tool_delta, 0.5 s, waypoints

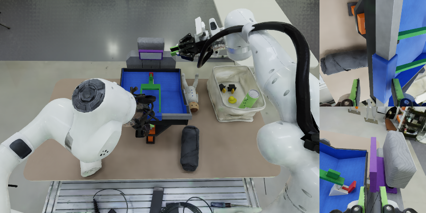R 77 574 679, -93 36 6, -2 -22 98, 20. L -21 590 336, 30 88 36, -1 -37 93, 45. Camera 897, 2 83 55, 100 -3 0

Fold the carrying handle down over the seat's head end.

R500500500500500500499 L516462538490508504499
